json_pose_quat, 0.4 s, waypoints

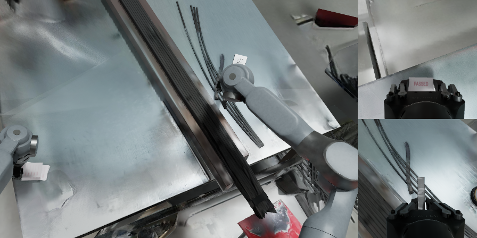R 710 -197 155, 40 -9 -91, -31 -95 -4, 18. L 458 586 50, 0 40 -92, 100 0 0, 55. Camera 111 4 1197, 43 -1 -90, -3 -100 0
{"right": {"position": [0.710, -0.197, 0.155], "rotation": [0.013, 0.965, -0.157, 0.207], "gripper": 0.018}, "left": {"position": [0.458, 0.586, 0.050], "rotation": [0.143, -0.691, -0.694, -0.142], "gripper": 0.055}}

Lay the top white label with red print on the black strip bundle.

{"right": {"position": [0.575, -0.117, 0.184], "rotation": [-0.011, 0.979, 0.054, 0.197], "gripper": 0.013}, "left": {"position": [0.457, 0.586, 0.050], "gripper": 0.050}}
